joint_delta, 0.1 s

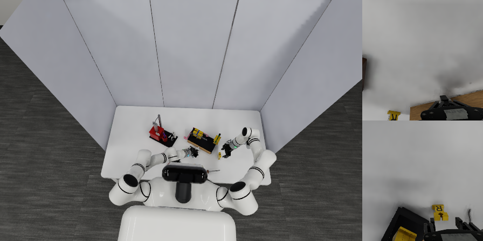R joints 43 84 -126 -43 90 70 85, 364 -265 100, -3 27 -96, -99 -12 0, 50. L joints -55 -124 153 38 -34 -14 -207, 392 -79 23, 42 -49 -77, 76 65 0, 0. Camera -151 -2 1458, 48 3 -88, 7 -100 0

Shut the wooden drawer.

R500500500500500500500501 L481496515480466513508500
